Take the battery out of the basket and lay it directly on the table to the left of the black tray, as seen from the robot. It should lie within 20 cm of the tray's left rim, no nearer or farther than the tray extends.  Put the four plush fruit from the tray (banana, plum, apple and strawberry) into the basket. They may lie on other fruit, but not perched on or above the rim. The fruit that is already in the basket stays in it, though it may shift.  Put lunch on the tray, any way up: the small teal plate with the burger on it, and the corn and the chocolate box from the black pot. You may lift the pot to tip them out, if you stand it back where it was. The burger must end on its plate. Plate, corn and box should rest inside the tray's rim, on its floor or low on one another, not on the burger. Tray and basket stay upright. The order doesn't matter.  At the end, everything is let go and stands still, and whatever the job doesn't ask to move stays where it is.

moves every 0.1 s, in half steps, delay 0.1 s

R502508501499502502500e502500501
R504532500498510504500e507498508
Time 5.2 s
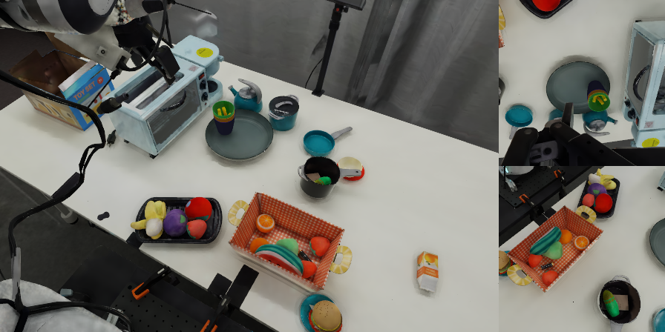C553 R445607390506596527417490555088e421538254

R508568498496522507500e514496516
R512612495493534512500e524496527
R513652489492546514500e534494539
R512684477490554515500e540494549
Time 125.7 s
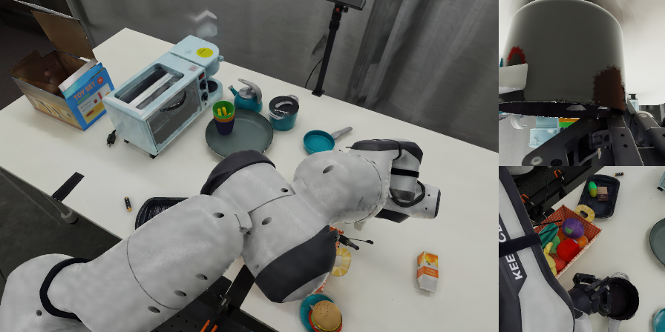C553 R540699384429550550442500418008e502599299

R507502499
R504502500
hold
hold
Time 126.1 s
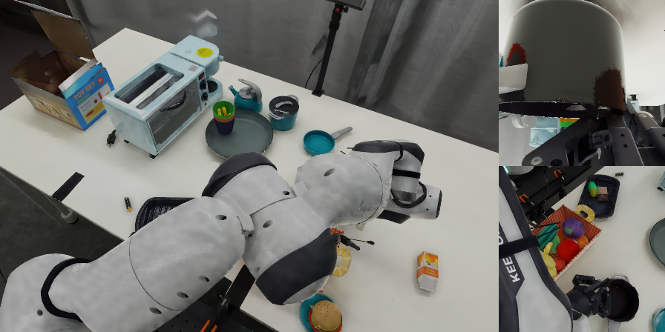C553 R540699384429550550442500418008e502600299

hold
R502500501498502499527
R502500501498502499527
R502500501498502499526
R498498499499500502517
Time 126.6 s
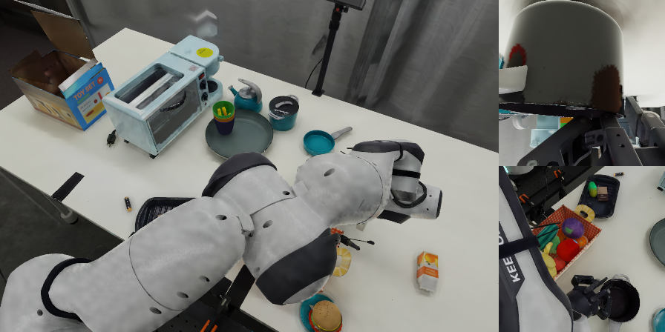C553 R541700384430551550442501419027e502600299

R497496501499500502508
R497496501
R497496501
R497496501
R498496499
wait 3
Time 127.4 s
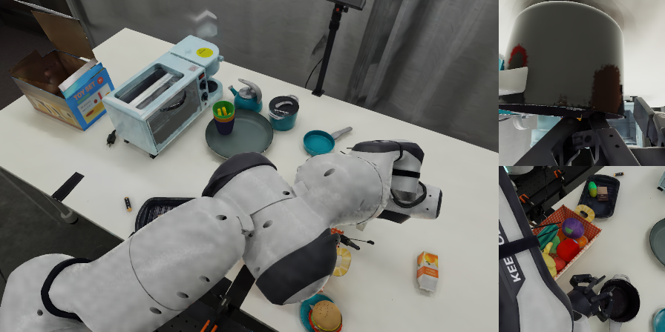C553 R541700384430551550442500419036e502600299

R492452498498502499500
R488406498496504498500
R459404492486512492500
R429414485475522487500
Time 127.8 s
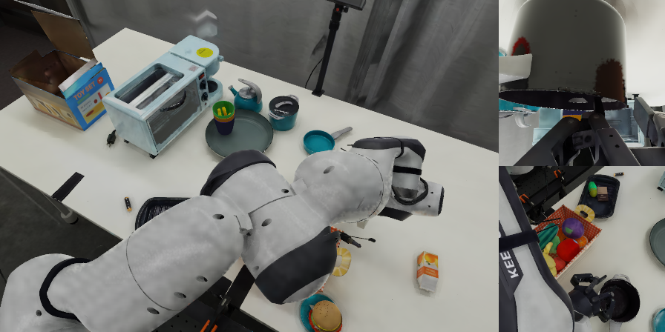C553 R541693385431551551440499420036e500594299

R429446480477520488500
R407470475472526485500
R396486469468532483500
R418494467474528486500
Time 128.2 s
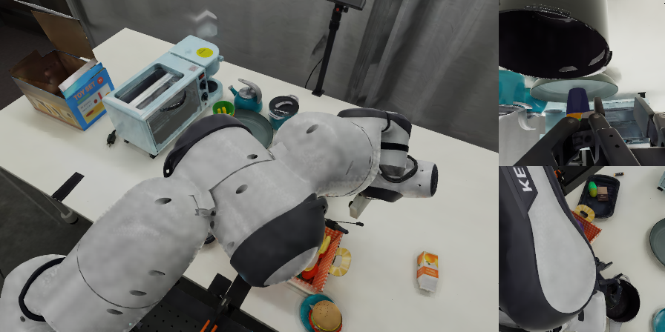C553 R532687386439562549433493426036e491577299

R411490464473530483500
R412488462471532482500
R429488462476528485500
R421488462475530482500
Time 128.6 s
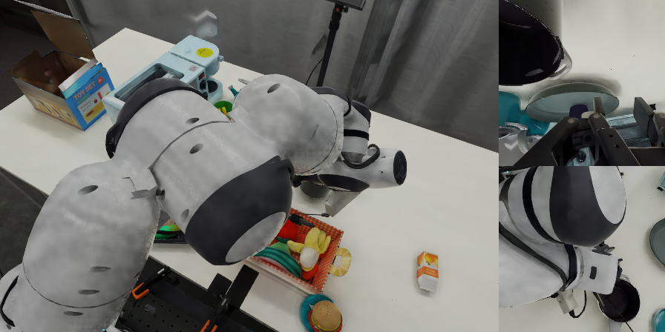C553 R520687384449573546425488435036e480564299

R417488460472532480500
R429490462478528481500
R421490462476528481500
R415492459473530479500
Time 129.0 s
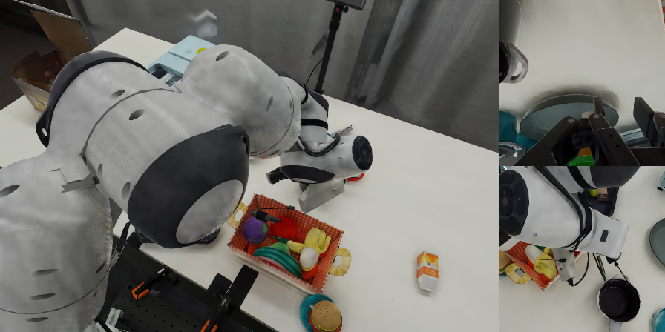C553 R511688383459581542418487444036e470556298

R430494460476526481500
R421496458475526480500
R418496454471524478500
R430498453475522480500
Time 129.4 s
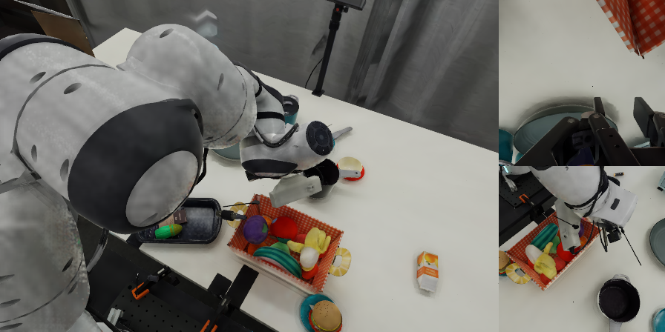C553 R498688380472590534410488458036e458549296

R424498455475522480500
R421500453475522480500
R425502453475522480500
R419506452475522480500
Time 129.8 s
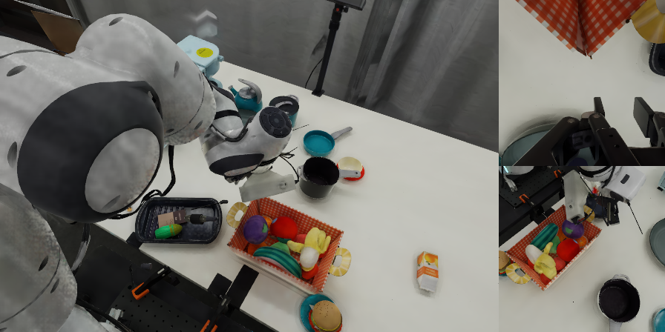C553 R486690377482596523406490468036e451546295

R419508452477522479500
R418510449479522480500
R444506456485516485500
R447510456489514487500
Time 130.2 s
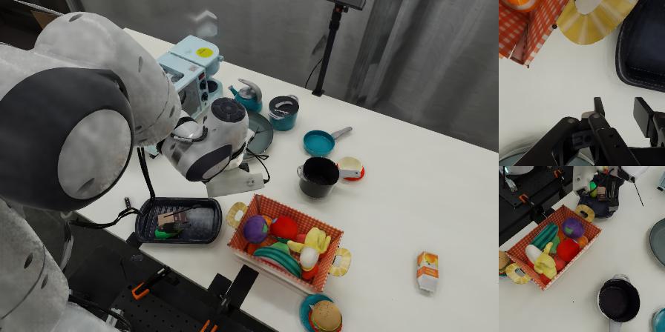C553 R474692374490599512403494476036e445545294

R447516456488514489500
R438522451486516488500
R450518462491512491500
R454532467494510490500
